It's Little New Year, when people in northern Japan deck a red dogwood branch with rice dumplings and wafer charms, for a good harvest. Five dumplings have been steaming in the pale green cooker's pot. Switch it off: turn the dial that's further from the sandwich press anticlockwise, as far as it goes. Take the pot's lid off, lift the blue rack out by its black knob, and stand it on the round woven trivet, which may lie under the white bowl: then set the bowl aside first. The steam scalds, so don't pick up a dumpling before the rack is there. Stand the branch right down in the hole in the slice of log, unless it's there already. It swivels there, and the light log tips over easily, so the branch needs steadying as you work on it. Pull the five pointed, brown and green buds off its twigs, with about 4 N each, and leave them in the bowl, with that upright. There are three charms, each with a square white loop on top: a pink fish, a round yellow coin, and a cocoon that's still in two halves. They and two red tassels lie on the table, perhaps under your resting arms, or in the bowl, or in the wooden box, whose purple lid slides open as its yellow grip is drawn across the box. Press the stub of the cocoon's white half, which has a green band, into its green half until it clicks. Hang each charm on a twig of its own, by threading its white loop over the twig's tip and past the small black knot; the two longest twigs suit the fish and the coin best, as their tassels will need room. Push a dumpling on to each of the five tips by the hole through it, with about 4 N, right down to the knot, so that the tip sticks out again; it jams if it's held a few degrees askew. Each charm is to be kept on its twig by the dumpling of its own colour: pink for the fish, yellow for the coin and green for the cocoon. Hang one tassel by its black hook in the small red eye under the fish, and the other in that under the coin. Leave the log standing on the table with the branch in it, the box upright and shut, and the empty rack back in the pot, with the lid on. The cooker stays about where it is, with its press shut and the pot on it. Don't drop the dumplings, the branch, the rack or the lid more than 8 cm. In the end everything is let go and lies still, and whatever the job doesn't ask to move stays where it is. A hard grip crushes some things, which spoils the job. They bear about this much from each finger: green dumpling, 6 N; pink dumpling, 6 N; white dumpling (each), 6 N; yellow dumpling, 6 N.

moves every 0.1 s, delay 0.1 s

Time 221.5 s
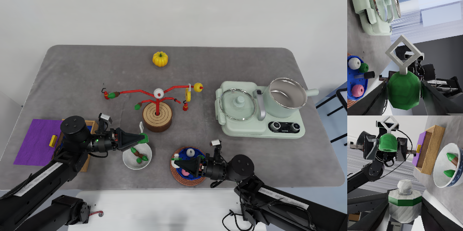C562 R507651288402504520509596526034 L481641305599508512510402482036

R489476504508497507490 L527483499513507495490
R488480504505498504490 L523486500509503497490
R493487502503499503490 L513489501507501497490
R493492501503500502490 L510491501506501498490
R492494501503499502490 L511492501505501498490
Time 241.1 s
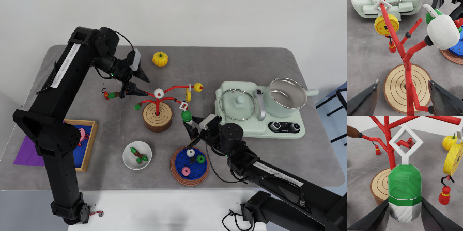C562 R519654328434532567573508568034 L482634348571571495492501400052

R499497500 L499503495496499500500
L499503496496500500500
L499501496497500500500
L499502496497499500500
L499503496496499500500
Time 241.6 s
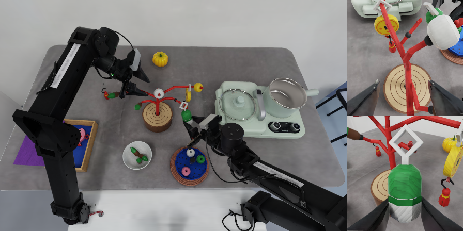C562 R518653328433531568573508568034 L482635348571571495492501400052

L501509496496499500484
L503513495496499500484
L505515495497498499491
L504510495497498499500
L504507497
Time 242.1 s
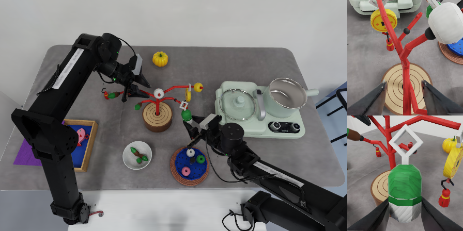C562 R518653328433531568573508568034 L483639347571571495493500400037

L504507496
L504508495497500500500
L504508495
L504508496497499500500
L503507496497499500500
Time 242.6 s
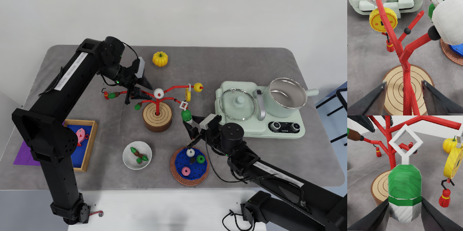C562 R518653328433531568573508568034 L485641347571570496494500400037

L501504496497499500500
L499503496497499500500
L499502496497500501500
L499502496496500501500
L499503496496500501500
